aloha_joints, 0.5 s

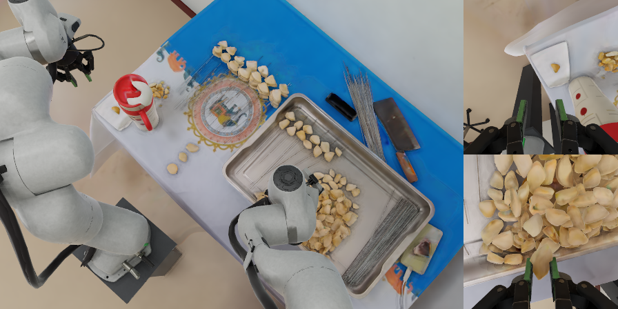R joints 19 4 20 -142 -9 140 62, 355 -33 96, -3 -12 -99, -24 -96 12, 25. L joints 24 -1 32 -129 -1 118 -5, 269 690 197, -8 -16 -98, 89 -46 0, 41. Camera 133 -17 1363, 20 17 -97, 64 -77 0
[0.418, -0.021, 0.554, -2.253, -0.010, 2.062, -0.079, 0.45, 0.331, 0.069, 0.348, -2.478, -0.155, 2.440, 1.084, 0.27]

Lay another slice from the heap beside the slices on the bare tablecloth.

[0.418, -0.021, 0.554, -2.253, -0.010, 2.062, -0.079, 0.45, 0.418, 0.219, 0.399, -2.288, -0.182, 2.412, 1.159, 0.27]
